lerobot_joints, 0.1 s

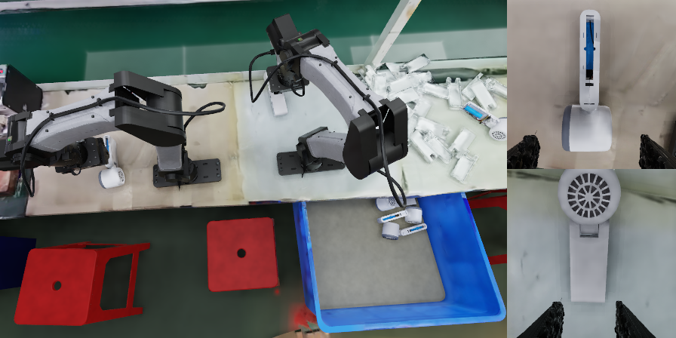R joints 21 62 47 -59 3 13, 202 -117 116, 26 4 -96, 12 -99 -1, 35. L joints 92 77 60 -71 15 84, 34 404 129, 26 3 -96, 13 -99 0, 65. Camera -247 12 859, 27 -3 -96, -10 -100 0
{"right_j1.pos": 21.1, "right_j2.pos": 61.9, "right_j3.pos": 46.9, "right_j4.pos": -59.4, "right_j5.pos": 3.2, "right_j6.pos": 13.3, "right_grip.pos": 38, "left_j1.pos": 92.0, "left_j2.pos": 77.0, "left_j3.pos": 59.9, "left_j4.pos": -71.3, "left_j5.pos": 15.1, "left_j6.pos": 83.8, "left_grip.pos": 69}

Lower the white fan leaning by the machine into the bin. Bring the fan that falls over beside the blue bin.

{"right_j1.pos": 21.1, "right_j2.pos": 64.0, "right_j3.pos": 48.0, "right_j4.pos": -57.2, "right_j5.pos": 4.2, "right_j6.pos": 13.5, "right_grip.pos": 38, "left_j1.pos": 92.0, "left_j2.pos": 77.0, "left_j3.pos": 59.9, "left_j4.pos": -71.3, "left_j5.pos": 15.1, "left_j6.pos": 83.8, "left_grip.pos": 69}
